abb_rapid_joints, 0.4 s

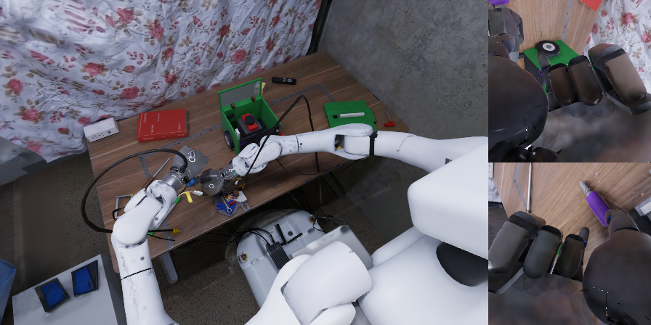R joints -2 -1 -80 -70 -93 31 13, 491 271 40, 69 1 -72, 0 -100 -2, 32, tips -64 -141 232, -63 -183 231, -25 -142 141, -5 -144 132, 11 -151 128. L joints 78 67 -30 -109 49 -53 -4, 458 304 229, 39 5 -92, 77 -57 29, 33, tips -71 143 216, -72 187 220, -35 149 126, -22 154 116, -3 163 109. Camera 30 341 963, 46 -23 -86, -45 -89 0
T_ROB_R: MoveAbsJ [-2.3,-1.2,-79.9,-69.7,-92.5,30.7,13.5], vmax, fine, tool0;
T_ROB_R: g_MoveTo 32.5;
T_ROB_R: Set_thumb [-64.0,-140.6,232.1];
T_ROB_R: Set_index [-62.9,-182.8,230.7];
T_ROB_R: Set_middle [-25.0,-142.1,141.5];
T_ROB_R: Set_ring [-5.2,-143.6,131.6];
T_ROB_R: Set_little [11.1,-150.9,128.0];
T_ROB_L: MoveAbsJ [78.3,66.6,-29.6,-108.8,49.1,-52.6,-4.0], vmax, fine, tool0;
T_ROB_L: g_MoveTo 33.1;
T_ROB_L: Set_thumb [-71.5,142.6,216.2];
T_ROB_L: Set_index [-72.2,187.4,220.0];
T_ROB_L: Set_middle [-34.9,149.4,125.5];
T_ROB_L: Set_ring [-21.6,153.7,116.2];
T_ROB_L: Set_little [-2.6,162.6,108.5];

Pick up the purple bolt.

T_ROB_R: MoveAbsJ [-1.7,1.4,-80.9,-63.4,-94.7,29.3,10.1], vmax, fine, tool0;
T_ROB_R: g_MoveTo 35.2;
T_ROB_R: Set_index [-62.9,-182.7,230.7];
T_ROB_R: Set_little [11.0,-151.0,127.9];
T_ROB_L: g_MoveTo 36.2;
T_ROB_L: Set_thumb [-71.2,143.2,216.1];
T_ROB_L: Set_index [-72.0,186.9,219.9];
